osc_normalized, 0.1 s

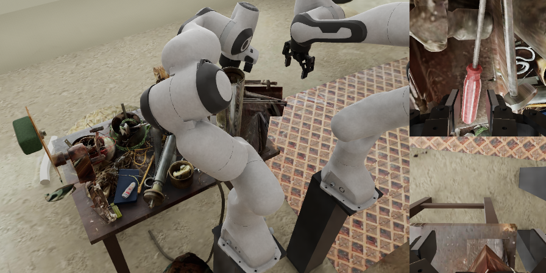R 338 -228 310, 1 -2 -100, -100 -2 -1, 85. L 412 67 296, 11 22 -97, -73 68 7, 25. Camera -470 640 1150, 59 -34 -73, -50 -86 -1

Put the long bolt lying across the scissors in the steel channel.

[0.000, 0.000, 0.000, 0.000, 0.000, 0.000, -1.00, 0.033, 0.053, 0.045, -0.029, -0.005, 0.072, 0.41]
